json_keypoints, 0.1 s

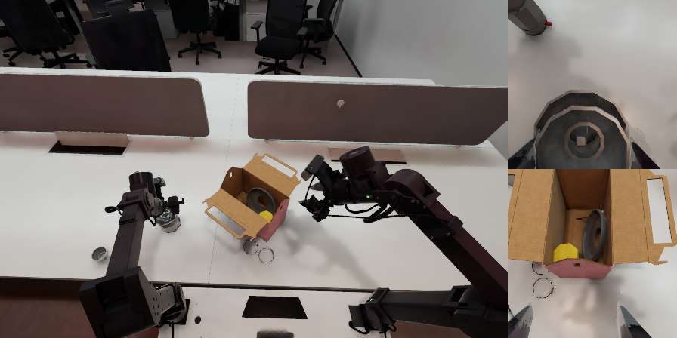R 241 -77 300, 39 54 -75, 81 -59 0, 60. L 283 391 115, 41 11 -90, 27 -96 1, 64. Camera -100 75 817, 64 0 -77, 2 -100 2
{"right": {"points": [193.9, -141.8, 389.7, 208.1, -53.7, 299.9, 273.1, -101.0, 299.8]}, "left": {"points": [233.1, 378.5, 223.1, 293.9, 350.8, 115.0, 271.4, 431.5, 114.2]}}

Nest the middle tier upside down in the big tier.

{"right": {"points": [193.8, -141.8, 389.8, 208.3, -53.8, 300.1, 273.0, -101.0, 300.0]}, "left": {"points": [233.0, 379.3, 210.0, 292.6, 357.6, 101.7, 272.5, 428.1, 101.3]}}
